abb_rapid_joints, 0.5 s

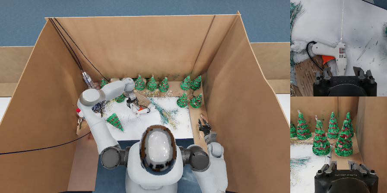R joints -125 67 65 128 35 -17 -13, 328 -410 125, 89 2 -46, 1 -100 -1, 31. L joints 145 59 -78 -81 -18 -23 61, 471 155 76, -18 -10 -98, -45 89 0, 64. Camera -93 37 1354, 46 1 -89, -1 -100 -2
T_ROB_R: MoveAbsJ [-125.0,66.5,64.5,127.8,34.8,-16.9,-13.0], vmax, fine, tool0;
T_ROB_R: g_MoveTo 31.2;
T_ROB_L: MoveAbsJ [145.2,58.6,-78.5,-81.1,-17.9,-22.9,60.9], vmax, fine, tool0;
T_ROB_L: g_MoveTo 64.3;

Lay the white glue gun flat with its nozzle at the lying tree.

T_ROB_R: g_MoveTo 31.6;
T_ROB_L: MoveAbsJ [150.8,60.2,-77.5,-79.8,-15.2,-20.6,56.1], vmax, fine, tool0;
T_ROB_L: g_MoveTo 58.7;
